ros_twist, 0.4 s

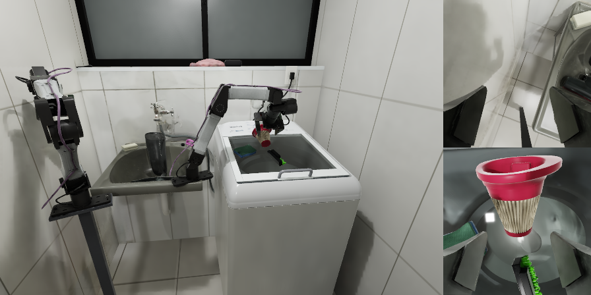R -28 -641 188, 67 -30 -68, -38 -92 3, 87. L 280 274 293, 82 0 -57, 0 -100 0, 87. Camera -873 43 535, 83 -41 -38, -45 -90 0

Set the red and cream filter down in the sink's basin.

right_twist: {linear: {x: 0.040, y: -0.011, z: -0.092}, angular: {x: 0.00, y: 0.00, z: 0.04}}
right_gripper: {position: 0.087}
left_twist: {linear: {x: 0.000, y: 0.000, z: 0.000}, angular: {x: 0.00, y: 0.00, z: 0.00}}
left_gripper: {position: 0.087}
